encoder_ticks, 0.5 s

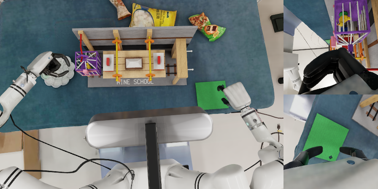R joints 15 -62 -9 -86 -95 79 -9, 311 -372 111, 19 27 -94, 89 36 28, 37, tips 1 97 122, -13 130 148, -18 70 92, -34 75 80, -51 77 69. L joints -48 -56 3 -66 108 54 -83, 460 272 248, -20 -84 -50, 97 -24 2, 16, tips -2 100 114, 16 117 144, 20 69 88, 37 74 78, 53 78 69. Camera 193 3 1127, 15 -1 -99, -10 -100 0
2222,1337,1944,1070,971,2950,1942,37,1,97,122,-13,130,148,-18,70,92,-34,75,80,-51,77,69,1505,1410,2083,1301,3276,2667,1102,16,-2,100,114,16,117,144,20,69,88,37,74,78,53,78,69

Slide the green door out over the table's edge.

2388,1319,1887,1205,881,2804,1977,67,-1,91,129,-12,141,148,-18,70,92,-34,75,80,-51,77,69,1702,1418,2025,1120,3159,2726,1520,22,-3,100,113,16,117,144,20,69,88,37,74,78,53,78,69
